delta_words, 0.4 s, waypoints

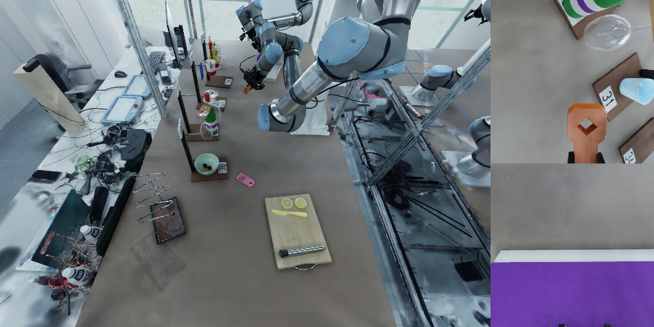R 140 824 1750, 54 82 -19, 33 0 94, 37. L 43 722 1090, -32 85 41, -73 -50 47, 22. Camera 996, 2 80 59, 100 -2 0

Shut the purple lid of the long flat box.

R right 29 up 6 near 10 tipaway 4 tipleft 12 close 37 L right 0 close 21
